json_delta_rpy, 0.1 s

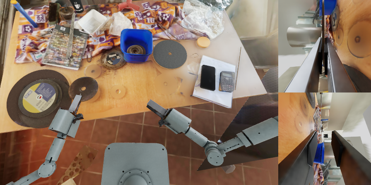R 459 -62 155, 59 80 -6, 9 1 100, 27. L 491 287 130, 97 -16 -16, -17 -2 -99, 2. Base. Head 0 70. Camera 304 3 754, 34 -2 -94, 1 -100 2

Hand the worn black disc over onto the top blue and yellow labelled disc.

{"right": {"grip": 0.30}, "left": {"position": {"x": -0.6, "y": 27.8, "z": -1.0}, "rotation": {"roll": 0.2, "pitch": 0.3, "yaw": 1.1}, "grip": 0.00}}
